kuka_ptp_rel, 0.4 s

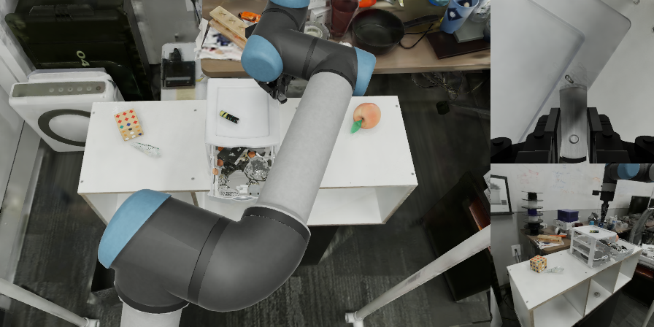R joints -203 -54 58 -93 -90 -55, 734 -165 228, 0 0 -100, 52 -85 0, 16. Camera 108 -77 1053, 46 -1 -89, -2 -100 0

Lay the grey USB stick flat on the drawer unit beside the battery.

PTP_REL {A1 3.25, A2 -0.27, A3 2.84, A4 -2.62, A5 0.00, A6 6.62}
GRIP(0.1)
